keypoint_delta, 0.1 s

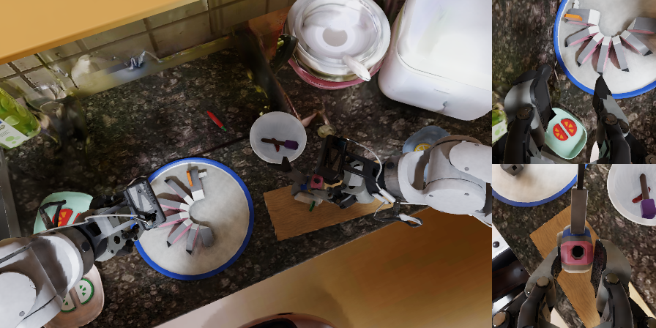R 140 696 200, -71 69 13, 31 14 94, 32. L -189 637 134, 32 78 54, 43 38 -82, 40. Camera 812, 0 94 33, 100 0 0

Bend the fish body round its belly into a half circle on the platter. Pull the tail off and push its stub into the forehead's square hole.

R521505499512507531491496470 L493495496484512492499500503
